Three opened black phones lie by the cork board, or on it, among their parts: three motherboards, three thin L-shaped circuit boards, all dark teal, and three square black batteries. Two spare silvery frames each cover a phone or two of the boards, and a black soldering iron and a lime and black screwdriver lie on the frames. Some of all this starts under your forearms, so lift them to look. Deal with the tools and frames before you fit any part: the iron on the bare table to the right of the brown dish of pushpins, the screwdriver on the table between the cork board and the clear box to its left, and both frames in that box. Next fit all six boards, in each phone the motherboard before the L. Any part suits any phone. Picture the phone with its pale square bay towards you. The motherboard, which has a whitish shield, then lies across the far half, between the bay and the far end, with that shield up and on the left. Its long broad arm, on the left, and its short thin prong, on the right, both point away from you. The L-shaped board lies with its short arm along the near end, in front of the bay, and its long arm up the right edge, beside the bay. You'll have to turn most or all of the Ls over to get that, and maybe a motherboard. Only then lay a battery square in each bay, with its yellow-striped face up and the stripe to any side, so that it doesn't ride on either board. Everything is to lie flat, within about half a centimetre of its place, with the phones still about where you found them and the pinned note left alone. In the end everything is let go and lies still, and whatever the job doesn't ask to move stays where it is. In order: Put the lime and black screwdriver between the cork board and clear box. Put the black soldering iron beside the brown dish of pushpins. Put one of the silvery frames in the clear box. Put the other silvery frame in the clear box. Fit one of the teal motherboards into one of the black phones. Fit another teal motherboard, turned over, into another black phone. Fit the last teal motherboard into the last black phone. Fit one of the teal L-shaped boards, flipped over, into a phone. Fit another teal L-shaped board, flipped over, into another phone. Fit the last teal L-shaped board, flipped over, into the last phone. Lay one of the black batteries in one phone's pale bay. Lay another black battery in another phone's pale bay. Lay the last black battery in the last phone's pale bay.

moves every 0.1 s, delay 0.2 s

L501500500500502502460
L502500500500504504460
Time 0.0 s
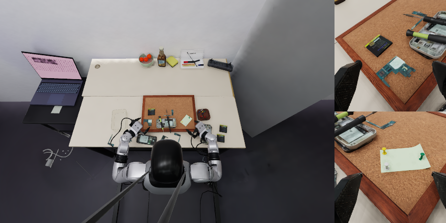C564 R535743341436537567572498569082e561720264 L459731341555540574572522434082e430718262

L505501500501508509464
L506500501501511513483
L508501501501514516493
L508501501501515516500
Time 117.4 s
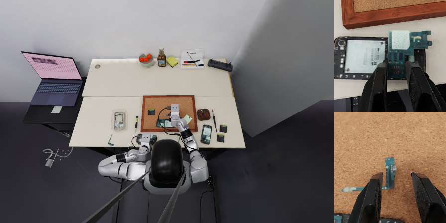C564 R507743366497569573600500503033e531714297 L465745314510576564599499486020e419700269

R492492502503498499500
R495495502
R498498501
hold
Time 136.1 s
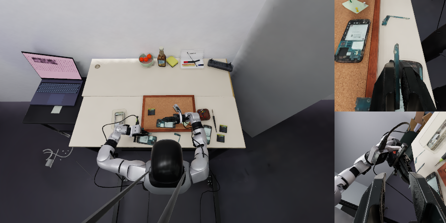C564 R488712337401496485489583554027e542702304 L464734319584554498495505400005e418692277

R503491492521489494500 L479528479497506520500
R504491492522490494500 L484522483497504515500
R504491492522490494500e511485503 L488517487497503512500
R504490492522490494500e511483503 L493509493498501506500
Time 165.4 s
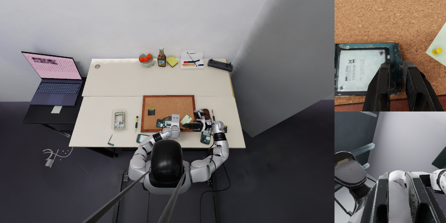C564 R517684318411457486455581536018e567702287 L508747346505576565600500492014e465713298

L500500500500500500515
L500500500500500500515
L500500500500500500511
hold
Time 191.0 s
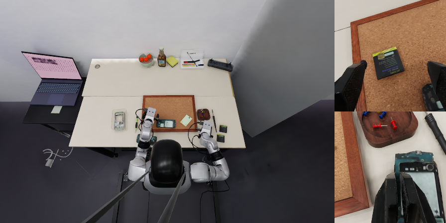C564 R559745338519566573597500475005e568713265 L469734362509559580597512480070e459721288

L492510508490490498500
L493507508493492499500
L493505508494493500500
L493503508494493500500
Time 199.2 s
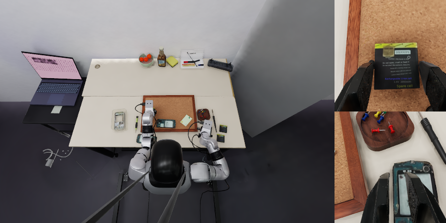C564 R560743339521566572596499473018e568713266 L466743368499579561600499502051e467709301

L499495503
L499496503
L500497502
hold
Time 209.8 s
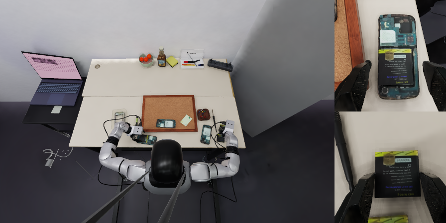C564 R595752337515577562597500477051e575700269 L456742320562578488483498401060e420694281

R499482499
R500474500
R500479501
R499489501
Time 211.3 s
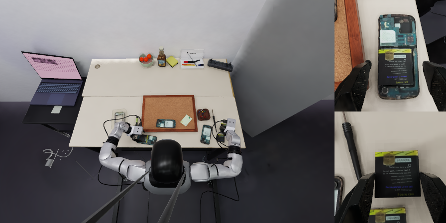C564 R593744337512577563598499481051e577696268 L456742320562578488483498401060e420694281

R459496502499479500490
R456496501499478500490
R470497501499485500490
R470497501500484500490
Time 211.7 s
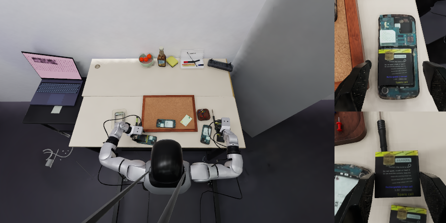C564 R581742338499577564600501501051e577695268 L456742320562578488483498401060e420694281

R466496502500482500490
R472496502500485499490
R470496502500485499490
R466497501500482499490
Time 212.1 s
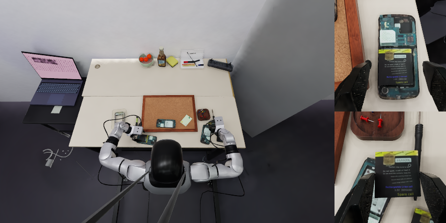C564 R570741339486577563598501520051e577694269 L456742320562578488483498401060e420694281

R472498501500485500490
R471498501499485499490
R466497501499483499490
R472498501500486499490
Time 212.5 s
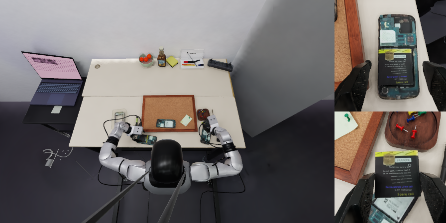C564 R561739340476577559593501536051e577693271 L456742320562578488483498401060e420694281

R470501499499484500490
R465500500499482500490
R471500501499485500490
R471504499499485499490
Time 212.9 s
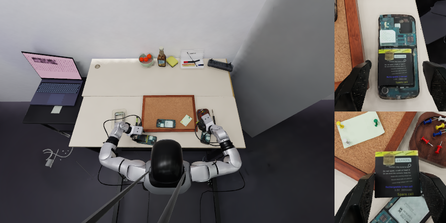C564 R549737341465577554584500554051e576693275 L456742320562578488483498401060e420694281

R466504500499482499490
R470502501500485500490
R470504499499485500490
R467505500499483500490
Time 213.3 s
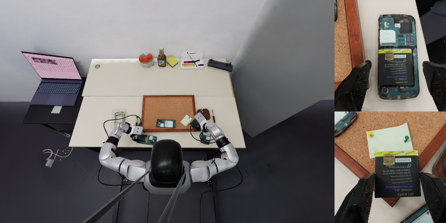C564 R539737342455577546572501569051e574695281 L456742320562578488483498401060e420694281

R471503502500485500490
R471505501500484499490
R466504501500482499490
R470502502501485500490
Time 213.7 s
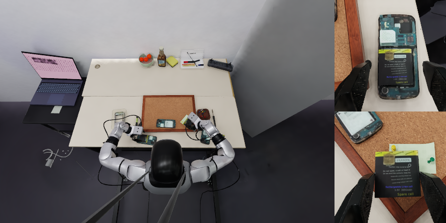C564 R530739342449578537560502580051e570696286 L456742320562578488483498401060e420694281

R471504501500485499490
R466503502500482499490
R470502502501485500490
R473504501501485499490
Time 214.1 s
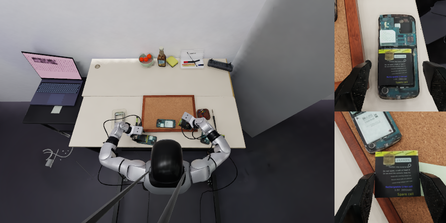C564 R518739343442577526542502591051e566697292 L456742320562578488483498401060e420694281

R472503501500484499490
R469501502501484499490
R476502502501487499490
R479501501501489499490
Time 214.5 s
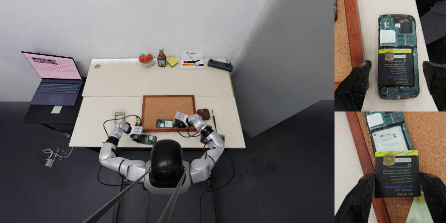C564 R509740343438577516527502596051e560697298 L456742320562578488483498401060e420694281

R480500501501489500490
R483499501501491499490
R486499501501492499490
R487498501501493500490
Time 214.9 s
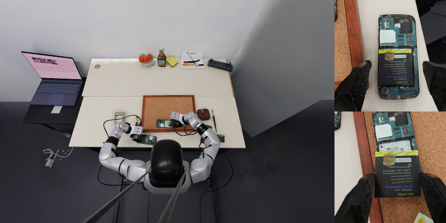C564 R503741343437577509517502599051e555697301 L456742320562578488483498401060e420694281

R488498501501494500490
R487497501502494500490
R487497501502493500490
R488498501501494500490
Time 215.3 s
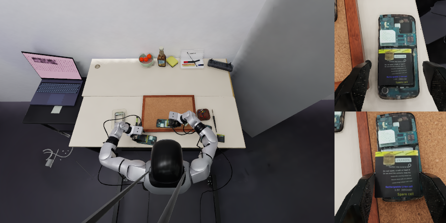C564 R501742344437577505512503599051e552697303 L456742320562578488483498401060e420694281

R491498501501496499490
R494497501501497499490
R495496500502497499490
R495497500502497500490
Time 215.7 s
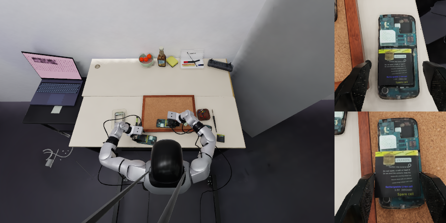C564 R499742344437577503508503600051e550697304 L456742320562578488483498401060e420694281

R494496500502497500490
R496497501
R498498500
hold
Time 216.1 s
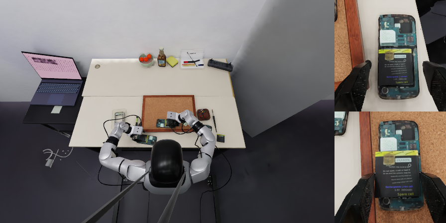C564 R498741344437577503506501600051e550697304 L456742320562578488483498401060e420694281

hold
R500503500
R500505501500500499490
R501508502
R502510502
R502510502
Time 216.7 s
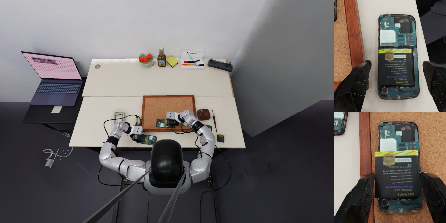C564 R498742344437578503506501600051e549697304 L456742320562578488483498401060e420694281

R502510500
R502510499
R501508499
R501507499
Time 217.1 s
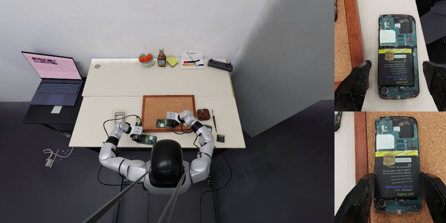C564 R498744345437578503506500600051e548698304 L456742320562578488483498401060e420694281

R501505499
R501504499
R501503499
R501503498
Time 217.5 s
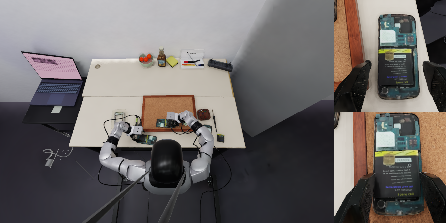C564 R498745345437578503506501600051e548699304 L456742320562578488483498401060e420694281

R500502499
hold
hold
hold
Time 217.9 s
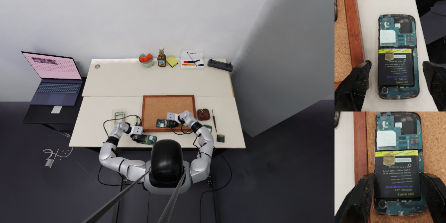C564 R498746345437578503506501600051e548699304 L456742320562578488483498401060e420694281

R500500500499501500514
R500500500499501500514
R500500500500501500512
hold
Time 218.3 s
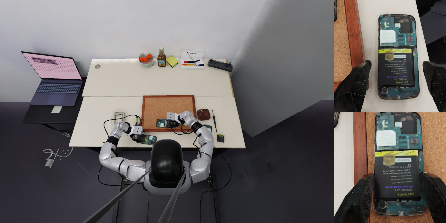C564 R498746345438578503506501600062e548699304 L456742320562578488483498401060e420694281

hold
hold
hold
R501495500
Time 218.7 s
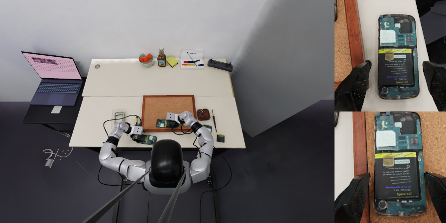C564 R498746345438578503506501600063e548699304 L456742320562578488483498401060e420694281

R501490500
R501482500
R498475500
R497481500
R497490499
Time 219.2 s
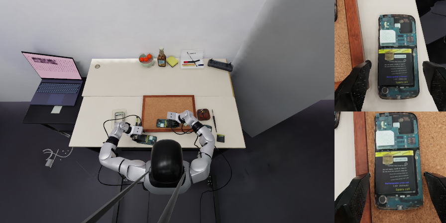C564 R499741345438579504507500600063e550697304 L456742320562578488483498401060e420694281

R498496499
R498496500
R498497500
R498497501
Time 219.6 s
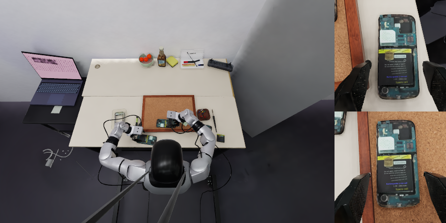C564 R499740345438578504507501600063e550696305 L456742320562578488483498401060e420694281

R499497501
hold
hold
hold
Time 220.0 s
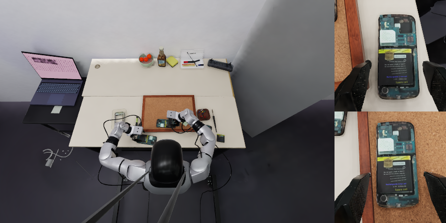C564 R499739345438578504507501600063e550695305 L456742320562578488483498401060e420694281

hold
R507500498500500498510
R514500496499500497510
R527499492499501494506
R535500489498501492500
R533502488498501492500
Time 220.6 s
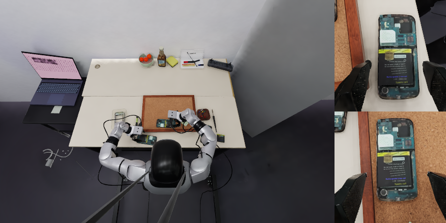C564 R503738345440580505508500600073e553694303 L456742320562578488483498401060e420694281

R532503487498501492500
R535503487498501492500
R540502487498502491500
R540502486498501491500
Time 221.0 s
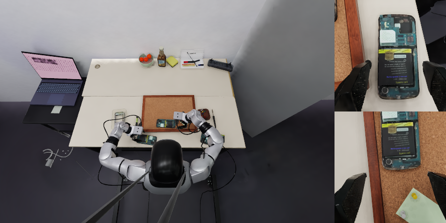C564 R517737340449586505510500600073e561690299 L456742320562578488483498401060e420694281

R541502486498502490500
R540502487498502491500
R541503487498501490500
R542504487498501490500
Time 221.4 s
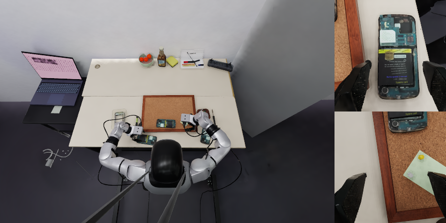C564 R531736336457590504512502599073e568687293 L456742320562578488483498401060e420694281

R542504488498501490500
R542506488498501490500
R543508487498501490500
R544509487498502490500
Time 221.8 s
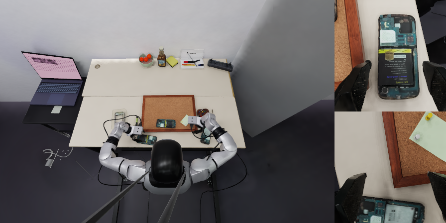C564 R542736332466594503513502599073e571684289 L456742320562578488483498401060e420694281

R544510488498502490500
R544510488498502490500
R545510488498502490500
R546510487498502489500
